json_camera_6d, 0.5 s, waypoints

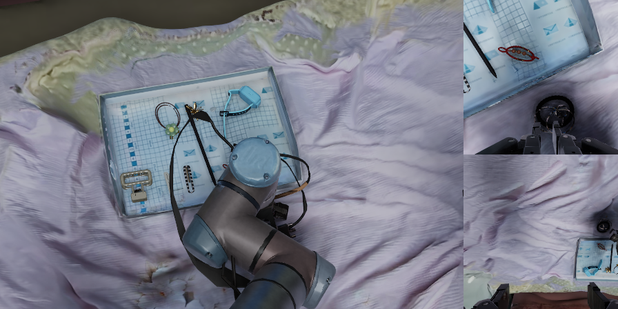R 366 38 997, -12 -11 99, -98 18 -10, 88. L 33 118 1365, -1 36 93, 98 19 -6, 17. Camera 1396, 0 -37 -93
{"right": {"position": [0.366, 0.038, 0.997], "rotation": [0.170, 0.977, 0.132, -0.978, 0.184, -0.097], "gripper": 0.088}, "left": {"position": [0.033, 0.118, 1.365], "rotation": [0.201, -0.915, 0.350, 0.980, 0.191, -0.063], "gripper": 0.017}}

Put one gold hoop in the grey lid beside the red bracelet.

{"right": {"position": [0.366, 0.038, 0.997], "rotation": [0.170, 0.977, 0.132, -0.978, 0.184, -0.097], "gripper": 0.088}, "left": {"position": [0.035, 0.137, 1.407], "rotation": [0.334, -0.922, 0.194, 0.941, 0.313, -0.130], "gripper": 0.017}}
